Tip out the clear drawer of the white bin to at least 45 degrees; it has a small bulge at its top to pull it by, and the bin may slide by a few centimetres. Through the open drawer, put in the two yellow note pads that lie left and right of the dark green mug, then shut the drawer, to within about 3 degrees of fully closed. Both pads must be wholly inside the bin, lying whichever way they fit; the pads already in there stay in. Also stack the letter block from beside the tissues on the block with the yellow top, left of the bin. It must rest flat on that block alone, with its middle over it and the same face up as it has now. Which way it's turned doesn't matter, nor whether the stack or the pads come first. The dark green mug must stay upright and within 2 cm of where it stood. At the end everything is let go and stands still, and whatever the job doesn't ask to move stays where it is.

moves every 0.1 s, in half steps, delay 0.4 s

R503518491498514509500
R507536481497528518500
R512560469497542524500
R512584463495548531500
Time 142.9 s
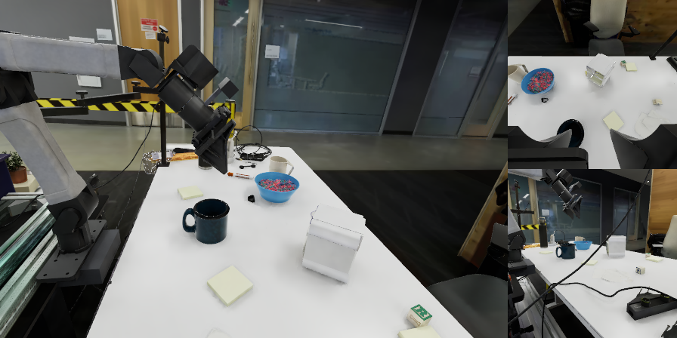C523 R487555384572568513518500402073

R506600457494552535500
R503602453494554535500
R502600451494554535500
R501598448494556535500
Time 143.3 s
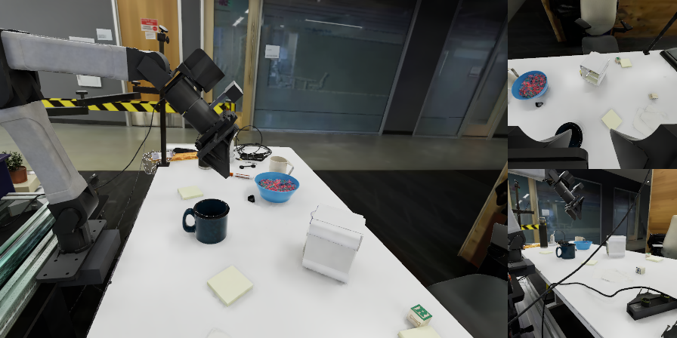C523 R490559382570572502503500400073

R503594447493556533500
R504590449495556531500
R501590454495554531500
R499590454495554531500
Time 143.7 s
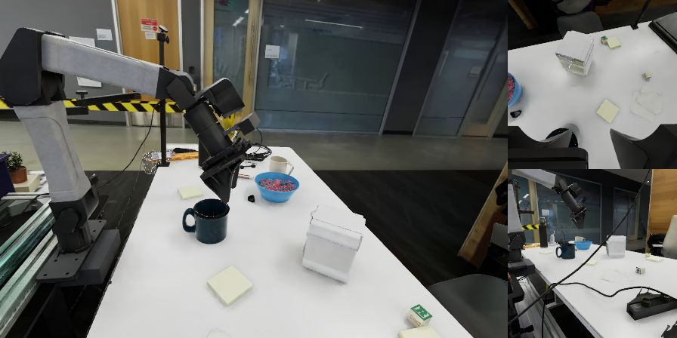C523 R493574376555582485480496402073

R494588460493554531500
R492580465492550529500
R488560472495540525500
R483550478494536523500
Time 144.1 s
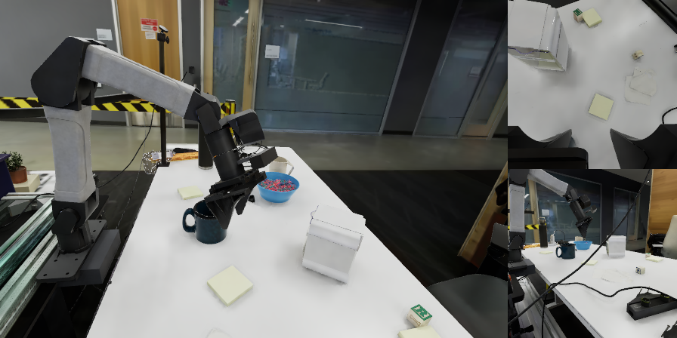C523 R496587370538588472457489410073

R482542480494534523500
R483542484494534523500
R481540485494528523500
R475538487495520518500
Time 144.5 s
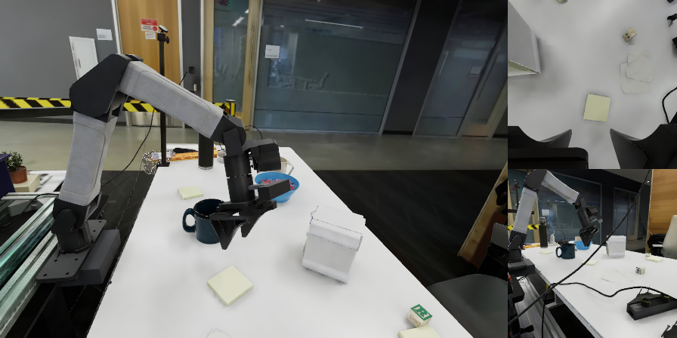C523 R497597366522591464441483421073

R475534487496512514500
R478532490497508511500
R480538489497506511500
R480544489497504511500
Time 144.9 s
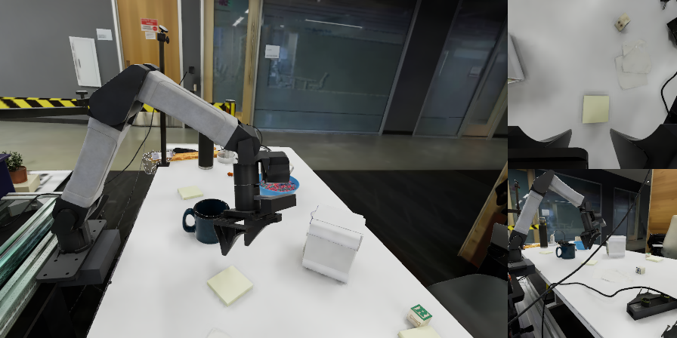C523 R498601365512591461433478429073

R480544489497504511500
R478538490497504511500
R480532489497504511500
R481530491497504511500
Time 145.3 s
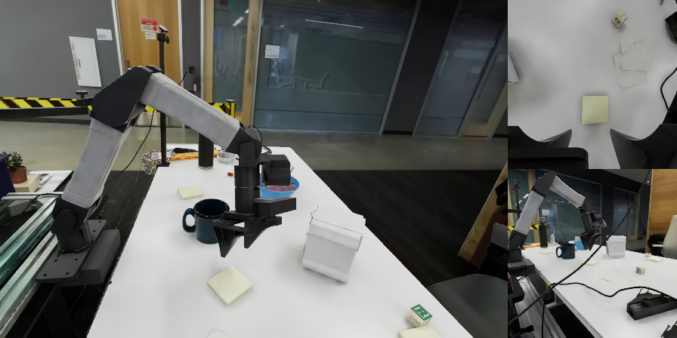C523 R498601365511591461432478430073

R479530492497504511500
R479530492497504511500
R481526493497502509500
R486516494498502507500
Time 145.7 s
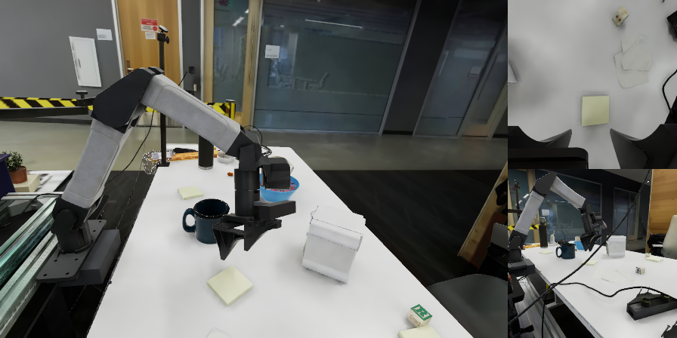C523 R498603365511591461432478430073

R495504497
hold
hold
hold
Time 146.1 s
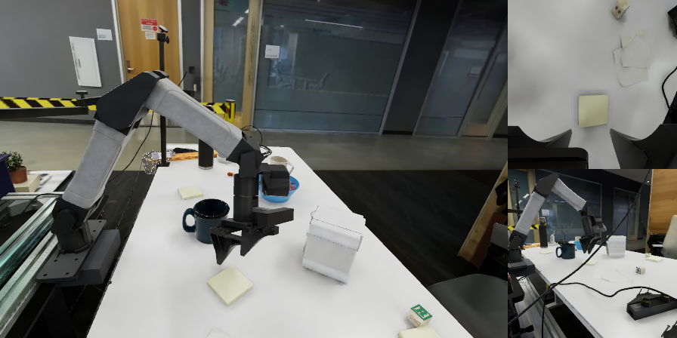C523 R495607364506591460432474431073

hold
R508512491
R516526483
R524538476500502500500
R532542476
R533530484
R532518495500496492500
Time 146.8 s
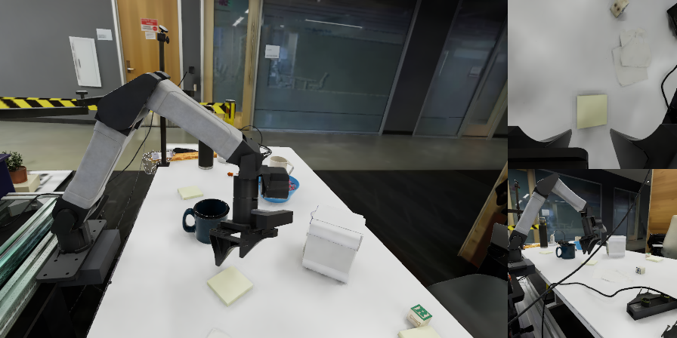C523 R495608363505591459431473432073

R525508499500496492500
R518506497500496492500
R506506492501496496500
R494508485
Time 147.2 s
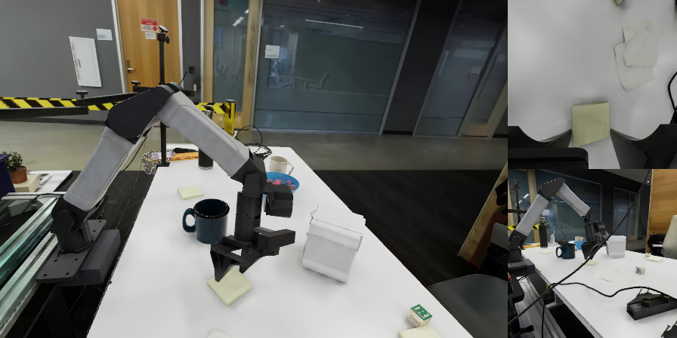C523 R496615359501591459430471435073

R483506478
R475506472
R472504469500496500500
R469504465
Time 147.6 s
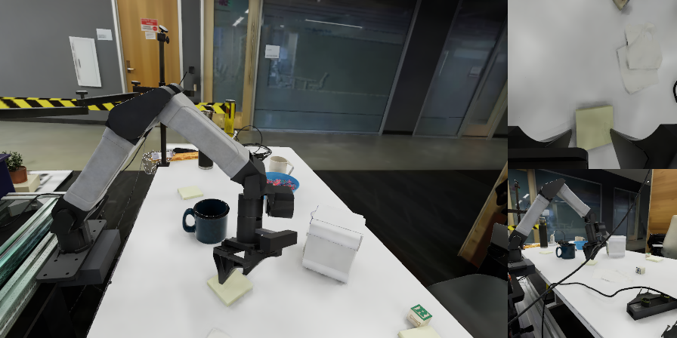C523 R498616359504591459429474434073

R463512467501496504500
R460518470502498506500
R462516472500498508500
R459520475499498511500
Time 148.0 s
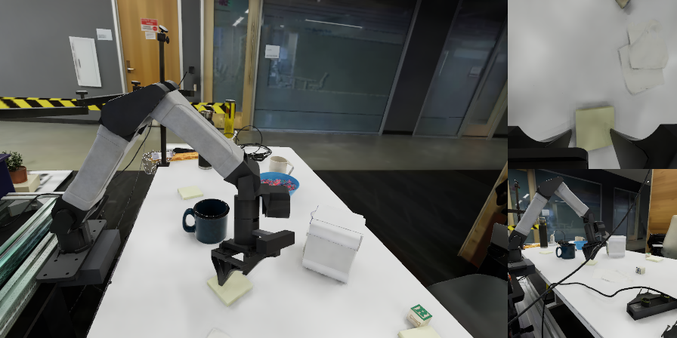C523 R498617359509592463428480433073

R455524476498498513500
R451528477500498515500
R451532481502498514500
R450538488505498515500
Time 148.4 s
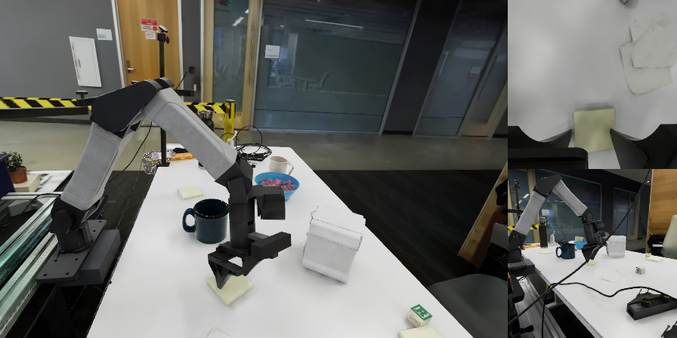C523 R497617358513594468428487432073

R447542491506498515500
R448542493507498517500
R448542493506498519500
R448544493506498521500
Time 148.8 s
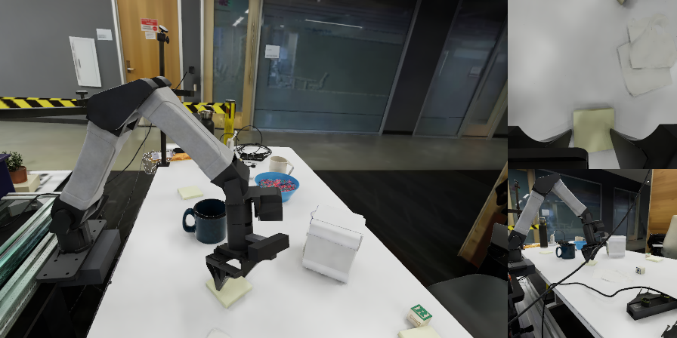C523 R497617357515593468427488432073

R448544493504498522500
R448544493504498522500
R450544492504498522500
R450544492504498522500
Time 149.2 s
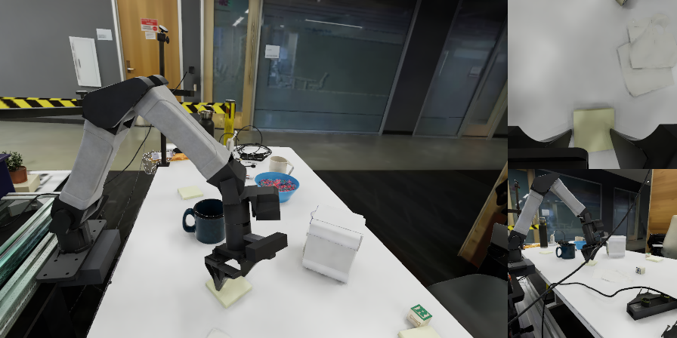C523 R497617357517593469427490432073

R448544493504500522500
R450544492504500522500
R461540501508500519491
R474536510509500516491
R477534513514500511495
R477532515515498508500
R477528515521498500495
R477524515527498492495
R472520512533498486505
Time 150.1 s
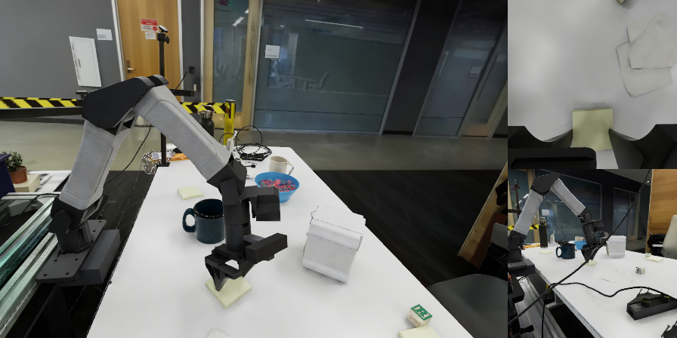C523 R496617357516594469428489432066

R468520512537498485500
R464520511539496484500
R461520510539496484500
R457522511539496482504
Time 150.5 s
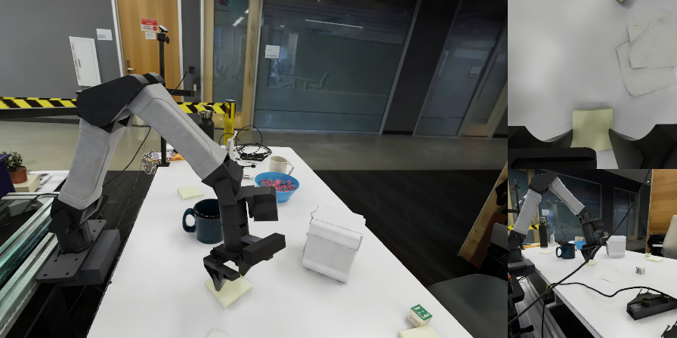C523 R496616356522594474427499432066

R455524509537494483500
R453526510537494483490
R450528509537494483490
R450532507537494483490
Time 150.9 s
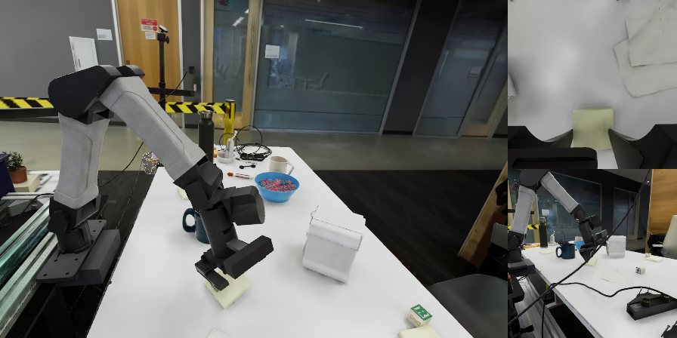C523 R495614355536593488427520435065

R450534507535494483500
R452536506535496483494
R454538505532498482494
R456536501532498480490
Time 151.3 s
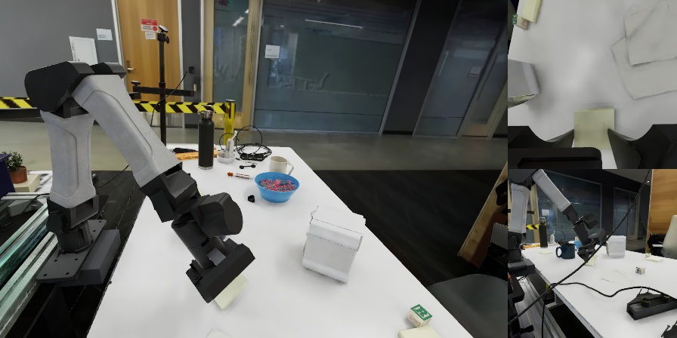C523 R494611354553585504432545442061

R462534499531500478490
R465530496530500476490
R469528493529502477495
R469524488525502480494
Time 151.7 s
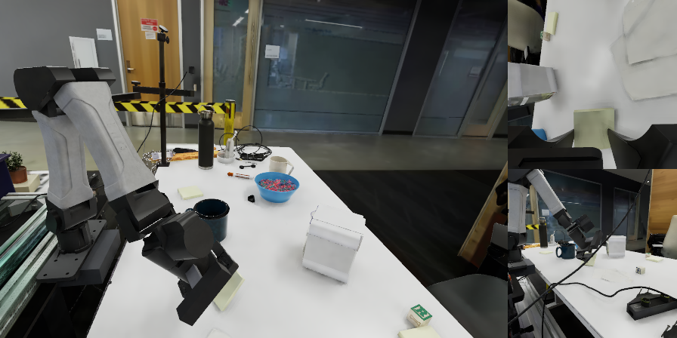C523 R492609352571568520446571454060

R470520484521504481495
R464516477507504496500
R458516473496504507500
R467518479489502514500
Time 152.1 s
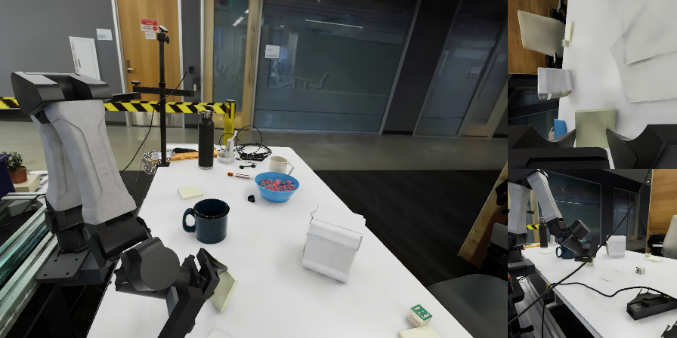C523 R491607350581549531461586467055

R469506480482500518500
R471496481479496519500
R480484481475496520507
R489476483477496520507
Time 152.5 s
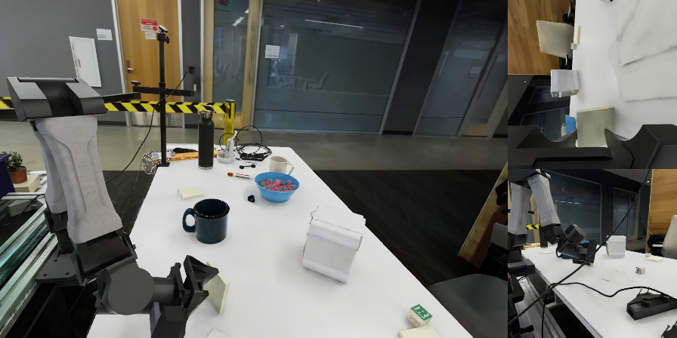C523 R486606346585540534467591475051

R495478491483496513506
R497484497488496508500
R497492503493496504500
R499490504494494500500
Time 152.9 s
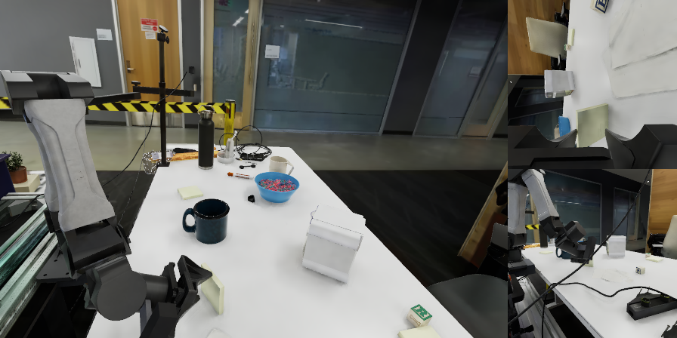C523 R484605344582549531460586468056

R502486501493494496500
R506484500492494494500
R508482500492496494500
R508484498493496496500
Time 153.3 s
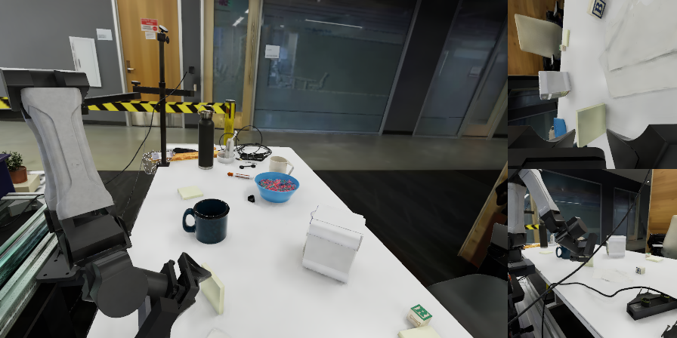C523 R483604342579555529455582466058

R506490498
hold
R498504501
R497504503
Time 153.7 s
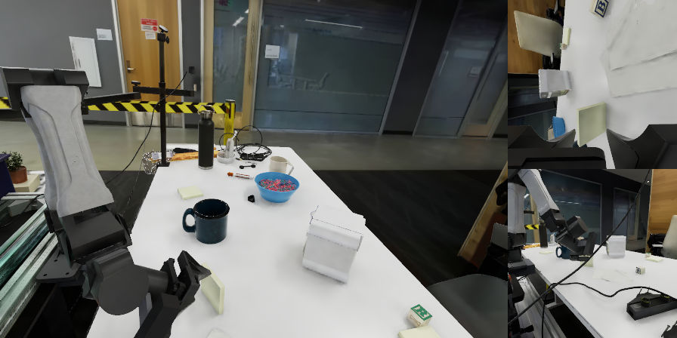C523 R483603343578555529456582463058

R499502502
hold
hold
R506502507491500511500
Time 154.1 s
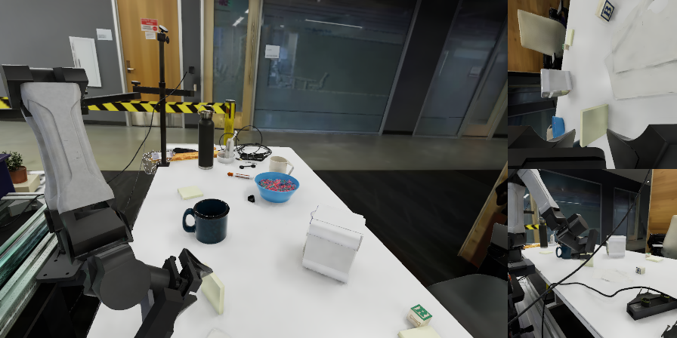C523 R484602342579555529458582461058

R514504511480500523500
R518506511471500529500
R518506503467504531500
R509512495473506527500
R500522494476508530500
R498524494476508530500
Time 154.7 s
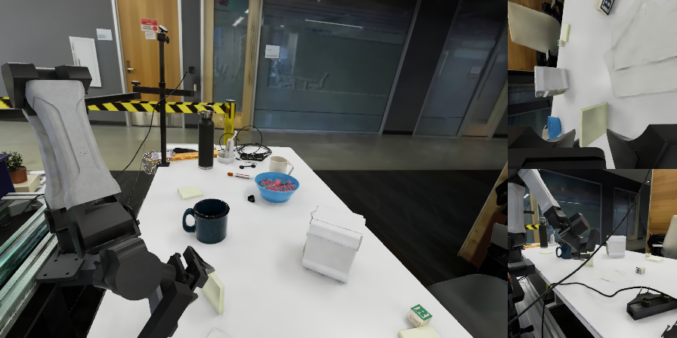C523 R485603345574561527453577456058

R498520494475506528500
R498518492474506531500
R497518490470508534500
R495516489475508528491
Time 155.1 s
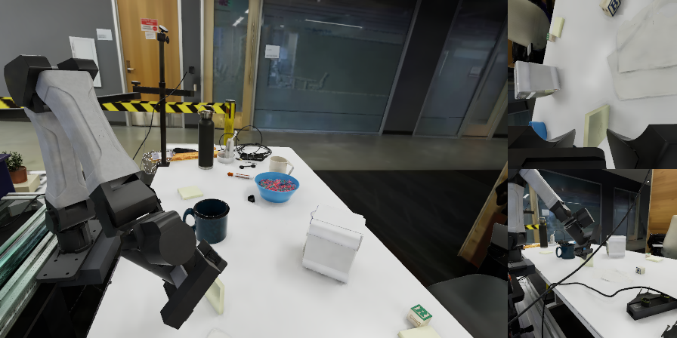C523 R488604347564575517443561444058

R493518490482506524491
R486520488491508519460
R486520489498506513460
R493516496500504508462
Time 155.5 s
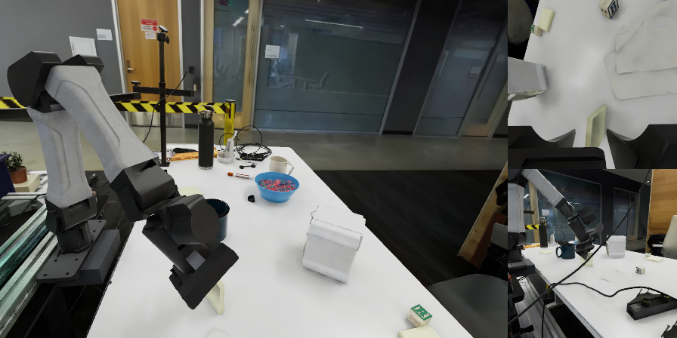C523 R489604347555583505438545436054

R496514499502504506484
R496514501504502505493
R498514501504502505493
R498514501503502503492
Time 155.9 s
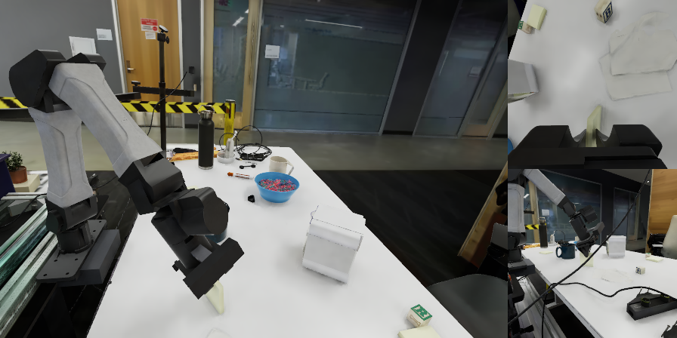C523 R488605346550586500434538435012

R496512501
R496512501
R496512501
R496512501
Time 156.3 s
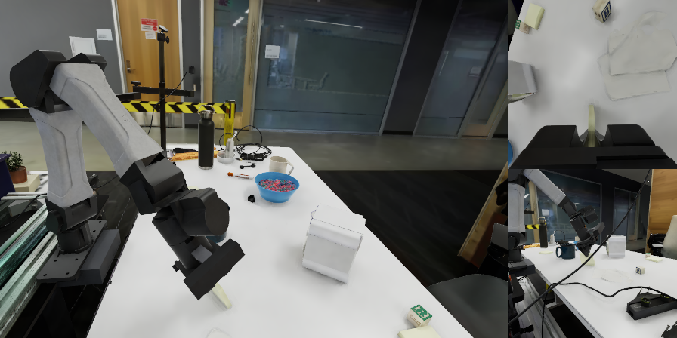C523 R488605346549587500433537436008

R496512501
R496512501
R496512501
R496512501
R497496503490492507492
R497480505478482511492
R502462514467474514492
R505446517460470514492
R513434521456470513492
R515428523455470511492
R516430526453470512492
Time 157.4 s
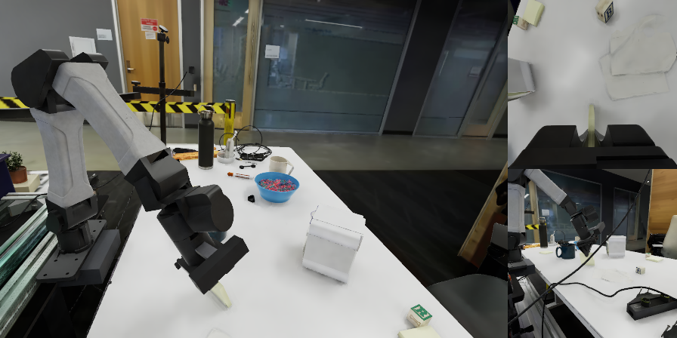C523 R488604347545589496436530429008

R515436529453470512492
R514444531454472514492
R514454531455472516492
R514460531453474518492
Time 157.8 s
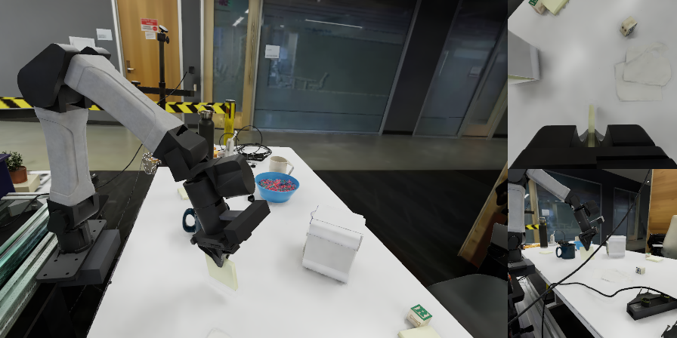C523 R492597353541590488447513416008

R514462531453472516492
R518460532453472516492
R519458534452472514492
R522458533452472514492
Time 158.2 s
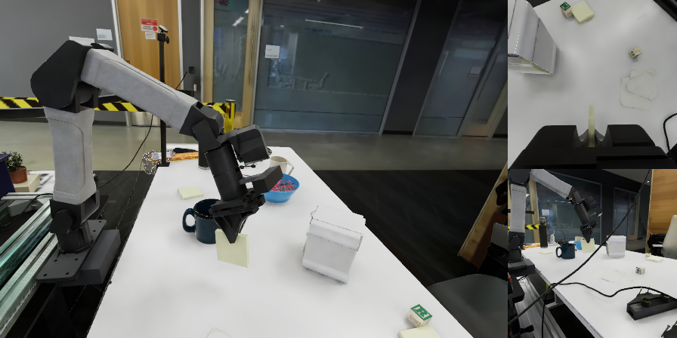C523 R497588363540588474464489407008

R521458535452472514492
R523460535452472514492
R523460535452472514492
R525460534452472514492
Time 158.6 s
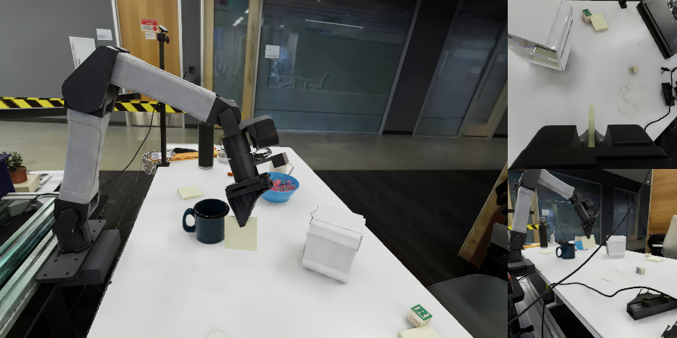C523 R502584372539584462481466408008

R525458534452472514492
R527458536452470514492
R527458536451470517492
R531460535451470517492
